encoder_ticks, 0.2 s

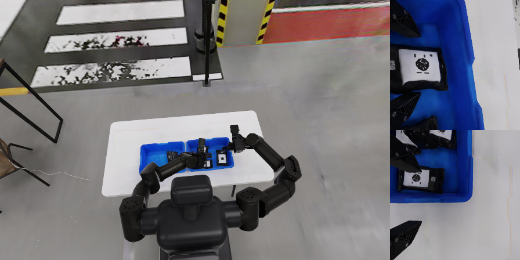R joints -50 -59 56 -94 -123 55 -57, 464 -296 121, 26 1 -96, 1 -100 -1, 89. L joints -50 3 -78 -65 91 24 57, 506 -100 14, 54 -9 -84, -17 -99 0, 98. Camera -124 -18 1422, 51 -3 -86, -8 -100 -1
1480,1378,2681,974,645,2677,1402,89,1478,2084,1163,1306,3086,2321,2699,98

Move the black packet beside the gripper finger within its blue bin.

1480,1378,2681,974,645,2677,1402,89,1481,2078,1158,1324,3080,2315,2686,97
